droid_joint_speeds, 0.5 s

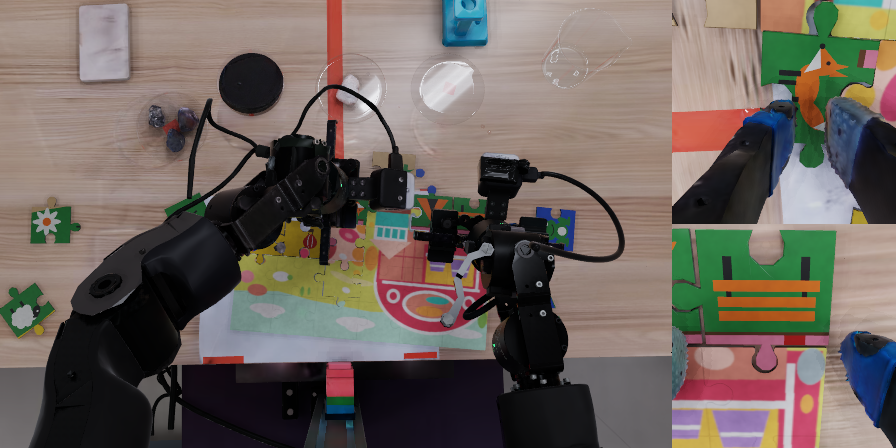R joints -3 9 -7 82 10 -11 -62, 243 -171 16, 25 -2 -97, -10 -99 0, 61. L joints -43 -4 76 42 -18 -43 36, 281 -11 15, -2 -24 -97, -100 8 0, 12. Camera 160 3 848, 11 0 -99, -2 -100 0

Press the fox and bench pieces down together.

[0.00, 0.00, 0.00, 0.00, 0.00, 0.00, 0.00, 0.37, 0.02, -0.02, -0.03, 0.04, -0.03, 0.05, 0.04, 0.87]
